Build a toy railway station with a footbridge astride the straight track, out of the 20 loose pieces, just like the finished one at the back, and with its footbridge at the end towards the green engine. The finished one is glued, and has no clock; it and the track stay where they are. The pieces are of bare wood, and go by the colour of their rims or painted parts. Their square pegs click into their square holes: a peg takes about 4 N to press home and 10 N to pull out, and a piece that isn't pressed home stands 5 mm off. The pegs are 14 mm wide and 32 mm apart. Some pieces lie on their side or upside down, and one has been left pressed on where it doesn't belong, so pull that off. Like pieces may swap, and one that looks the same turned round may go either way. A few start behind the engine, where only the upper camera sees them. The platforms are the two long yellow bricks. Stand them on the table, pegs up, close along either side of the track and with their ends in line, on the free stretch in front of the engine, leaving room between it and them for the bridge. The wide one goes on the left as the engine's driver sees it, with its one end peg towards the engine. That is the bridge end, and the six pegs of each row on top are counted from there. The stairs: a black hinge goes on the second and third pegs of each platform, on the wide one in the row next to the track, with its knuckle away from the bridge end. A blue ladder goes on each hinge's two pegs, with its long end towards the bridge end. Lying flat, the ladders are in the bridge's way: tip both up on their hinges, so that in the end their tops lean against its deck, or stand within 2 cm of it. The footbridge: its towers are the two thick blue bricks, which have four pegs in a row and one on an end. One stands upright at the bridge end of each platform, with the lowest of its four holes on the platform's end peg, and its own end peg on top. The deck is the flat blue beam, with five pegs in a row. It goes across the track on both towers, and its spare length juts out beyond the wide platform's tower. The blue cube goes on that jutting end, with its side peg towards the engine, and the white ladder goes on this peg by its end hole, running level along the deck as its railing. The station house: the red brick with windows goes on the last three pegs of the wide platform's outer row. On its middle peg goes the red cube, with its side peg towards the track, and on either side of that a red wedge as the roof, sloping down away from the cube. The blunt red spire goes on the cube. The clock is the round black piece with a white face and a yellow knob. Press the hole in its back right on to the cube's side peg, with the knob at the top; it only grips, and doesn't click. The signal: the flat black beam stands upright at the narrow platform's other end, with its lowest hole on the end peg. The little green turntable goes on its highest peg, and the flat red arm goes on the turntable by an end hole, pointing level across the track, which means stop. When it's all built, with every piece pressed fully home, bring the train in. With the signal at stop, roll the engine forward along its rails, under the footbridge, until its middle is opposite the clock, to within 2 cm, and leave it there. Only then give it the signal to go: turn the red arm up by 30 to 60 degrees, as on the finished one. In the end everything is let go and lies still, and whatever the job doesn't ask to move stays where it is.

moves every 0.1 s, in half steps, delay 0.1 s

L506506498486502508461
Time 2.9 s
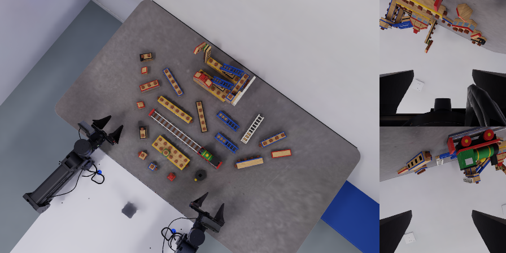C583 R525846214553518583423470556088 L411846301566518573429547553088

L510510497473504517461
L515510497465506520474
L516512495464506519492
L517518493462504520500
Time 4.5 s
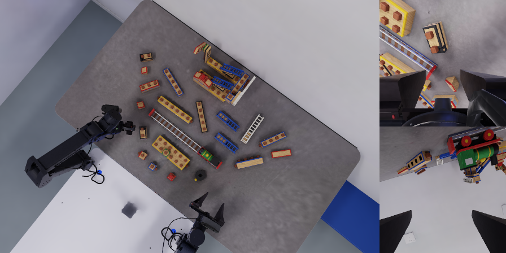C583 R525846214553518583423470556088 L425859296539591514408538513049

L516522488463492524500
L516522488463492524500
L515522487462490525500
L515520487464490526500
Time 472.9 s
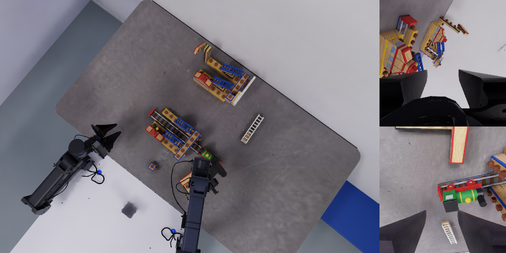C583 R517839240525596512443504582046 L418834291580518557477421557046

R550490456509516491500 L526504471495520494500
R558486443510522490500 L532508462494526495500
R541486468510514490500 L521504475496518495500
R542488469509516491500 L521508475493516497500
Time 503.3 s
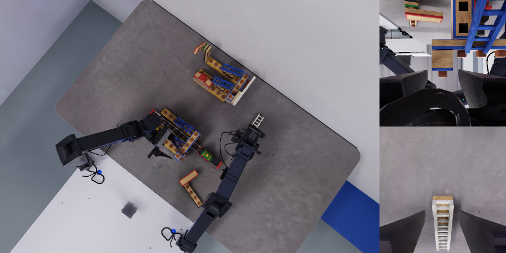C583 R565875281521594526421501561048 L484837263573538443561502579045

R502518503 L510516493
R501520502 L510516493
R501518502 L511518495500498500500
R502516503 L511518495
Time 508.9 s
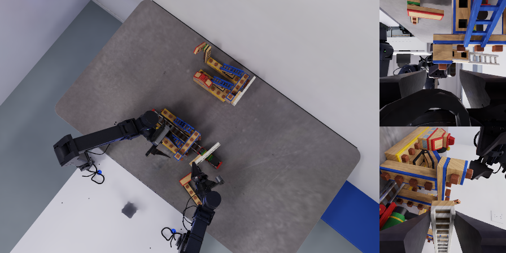C583 R502843252467522592480403516031 L482835265573537443560504580048

R476478490515486517490
R484474495514482519490
R486478495515478524490
R486486498513482518490
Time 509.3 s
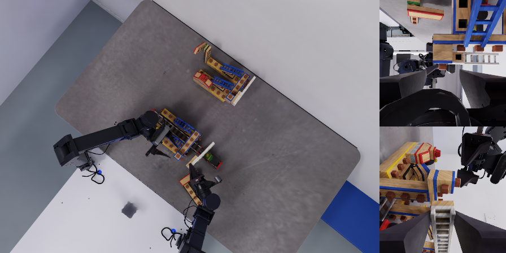C583 R498842251456511589494401510031 L482835265573537443560504580048

R487486502512490506490
R489492505508496501490
R489498505507496503490
R491500504506496501490
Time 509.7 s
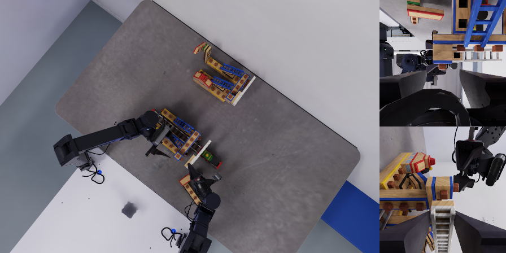C583 R496843251450505586501400507031 L482835265573537443560504580048

R494494502507498500490
R496490501508498497490
R498488501508500497490
R498490501505500496490
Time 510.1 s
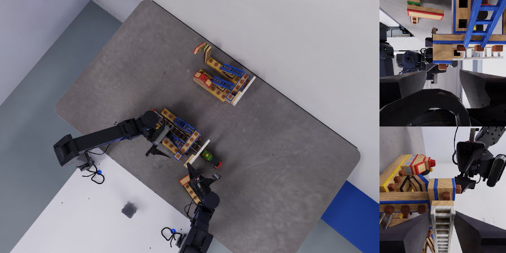C583 R495843252449504586502400506031 L482835265573537443561504580048

R498490501
R498492501
R500494500
R500494500
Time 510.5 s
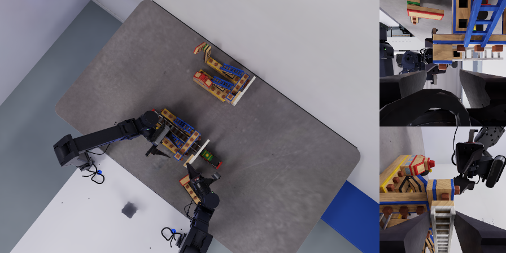C583 R495843252448504586502400505031 L482835265573537443561504580048

R500496500
hold
hold
hold
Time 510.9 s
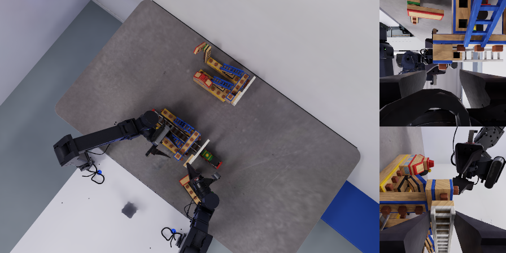C583 R495842252448503586501400504031 L482835265573537443561504580048

L508512494
L513520488
L516526488
L513526491
L509518496
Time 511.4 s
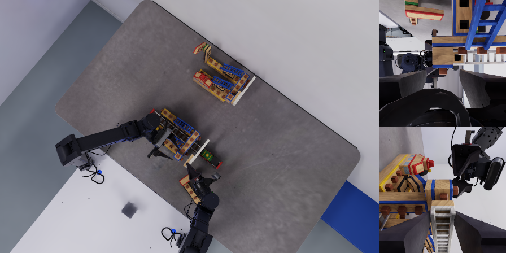C583 R495842252448503586501400504031 L484836263573537442561502579048

L506516495
L506518495
L507520493
L508520494
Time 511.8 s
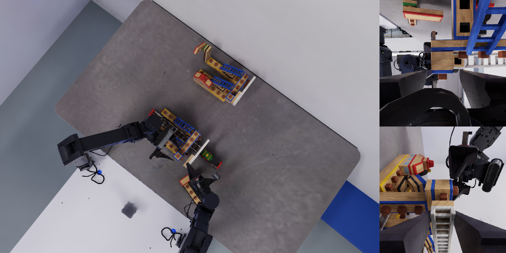C583 R495842252448503586501400504031 L486838261573537443561502579048

L506520495
L503516498498498501460
L500512500498498501460
L500508500498498501465
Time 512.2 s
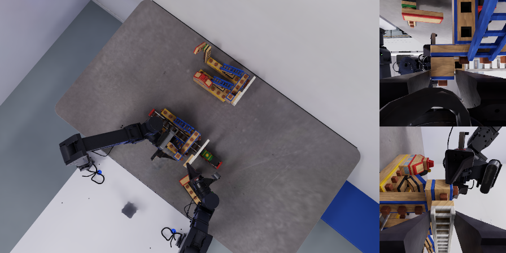C583 R495842252448503586501400504031 L487840260573536443561502579034

L500508500500498503470
L498508501500498503470
L498508501500498503470
L498508501
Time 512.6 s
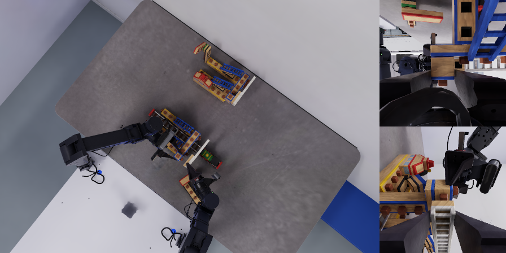C583 R495842252448503586501400504031 L487840260574536443561502579031

L498508501
L498508501
L500508500
L500506500
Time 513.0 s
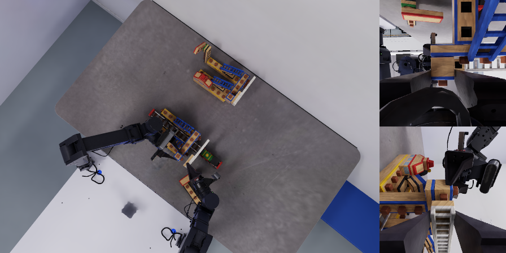C583 R495842252448503586501400504031 L487840260574536443561502579031

L500506500
L498506501
L500506500
L500506500
L500504500
L498504501
L498504501
L500504500
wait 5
R495500506501498502490
R490498510 L500502500
R491498509
R496498508
R497498507
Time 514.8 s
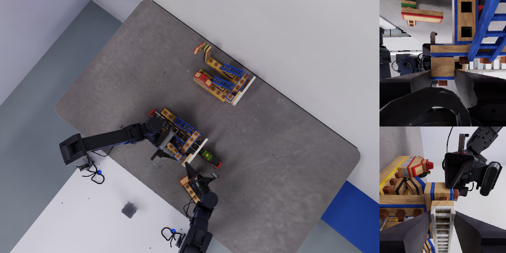C583 R493842253447502585501400503031 L487840260574536443561502579031

R495498506
R495500506
R496500505
R497500507
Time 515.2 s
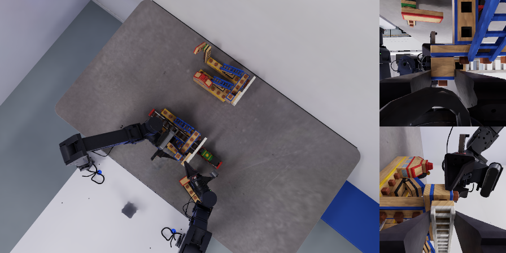C583 R492842254448502585501400503031 L487840260574536443561502579031

R495500506
R493500507
R495500504
hold
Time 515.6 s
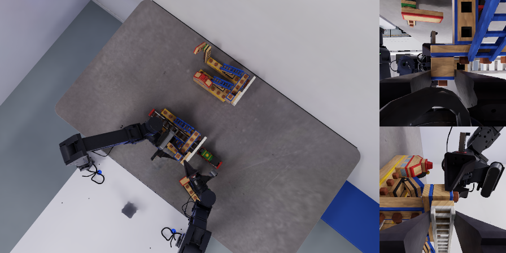C583 R491842255449502586501400503031 L487840260574536443561502579031

hold
hold
R490500503500496500490 L499500496
R481498504 L501500492500502500490
R478498504500494497490 L500496490500504497490
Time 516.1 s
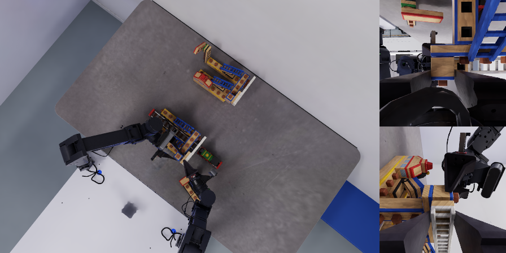C583 R491842255448502586501400503031 L487840260574536443560502580031

R476498500500494497490 L502494489499504496490
R479498498503492500490 L503494490
R480498497505492504490 L503494490
R482498496504488502490 L502494489
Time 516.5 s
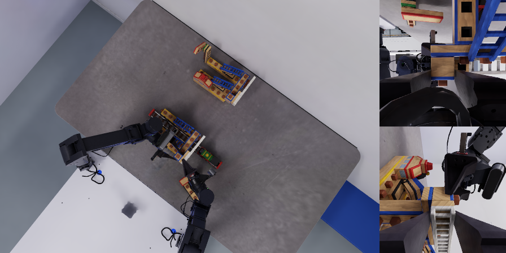C583 R490842256449502586501400503032 L487840260574536443560502580031

R482498496501486502490 L502494489
R482498496499486498490 L503494490
R481498494496488495490 L502494489500506497490
R486498495498494497490 L500498493499504498490
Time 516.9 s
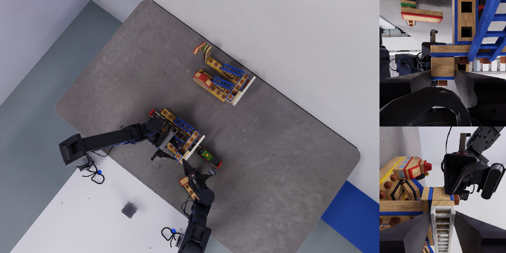C583 R490842256448502585501400503032 L487840260574536443560502580031

R492500496500498500490 L499500498500502500490
R496500498 L498500501
R502500499503500500490 L498500504498500501490
hold
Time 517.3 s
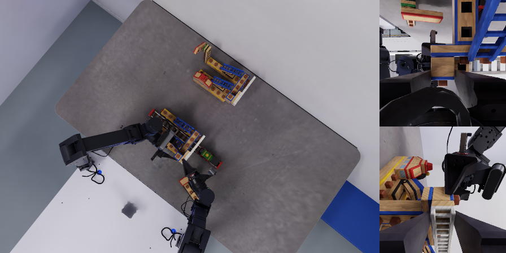C583 R490842256448502585501400503032 L487840260574536443560502580031

hold
hold
hold
R500500500500500500514 L497500500500500500519
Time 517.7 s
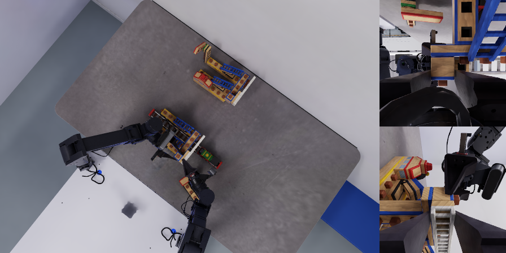C583 R490842256448502585501400503032 L487840260574536443560502580031

R500500500500500500514 L497500500500500500519
R500500500500500500513 L500500500500502500516
L506478498500504490500
L507476500502504489500
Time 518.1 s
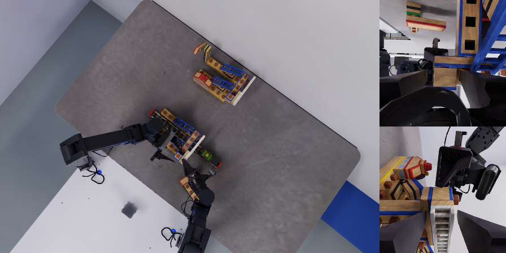C583 R490842256448501585501400502045 L486844260572540443559507580048

L507480503502502489500
L504484502503500493500
R500500497 L502486503
R502500496 L498492504
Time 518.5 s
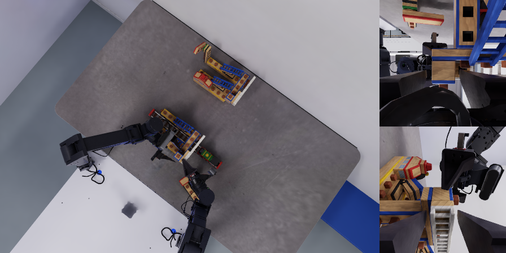C583 R490842256448502585501400502045 L487841260574537443560503580048

R515502477 L497498502
R524504458 L496502501
R523502454504500485500 L497502500
R515500459510500470500
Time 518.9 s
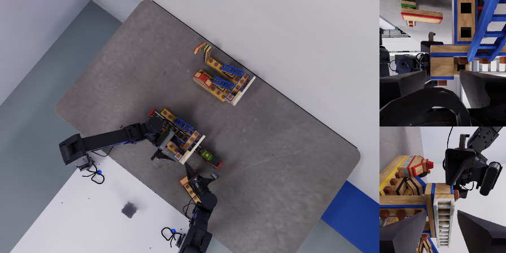C583 R493842251449502586500400503045 L487840261574537443560503580048

R510506470511502460500
R505512476509502459500
R503512480511502457500
R504512482511500457500
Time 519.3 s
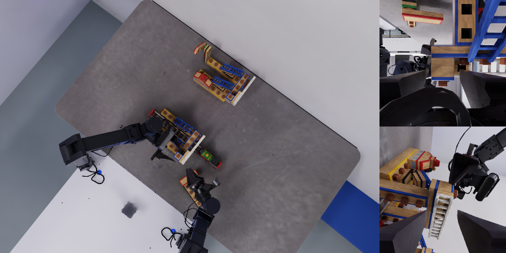C583 R495842246451508587477403496045 L486840261574537443560503580048

R504510482512500455500
R504510482510500456500
R507510485510498456500
R509512489510498456500
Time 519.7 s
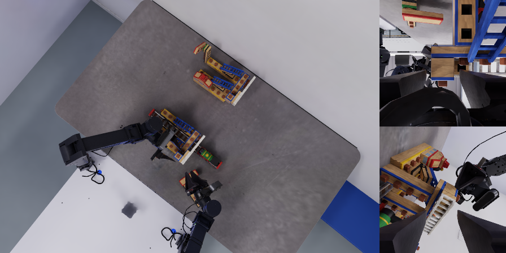C583 R496843242454514587453413489045 L486840261574537443560503580048

R511508495510494456500
R513506501509492454500
R514506509507490455500
R515508514505488456500
